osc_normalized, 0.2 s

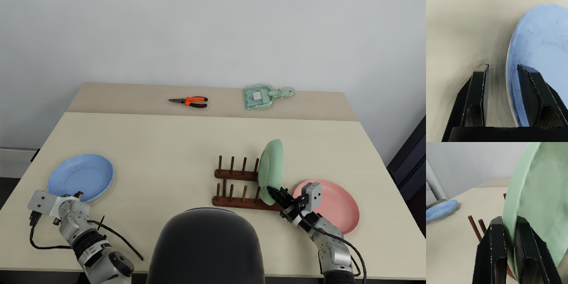R 366 -142 131, 70 71 9, 70 -66 -27, 8. L 344 438 19, 50 63 -59, 86 -25 45, 25. Camera -66 2 731, 70 2 -72, 6 -100 3

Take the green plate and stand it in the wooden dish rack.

[0.000, 0.000, 0.000, 0.000, 0.000, 0.000, 1.00, -0.003, 0.001, 0.001, 0.000, 0.000, 0.000, 0.44]
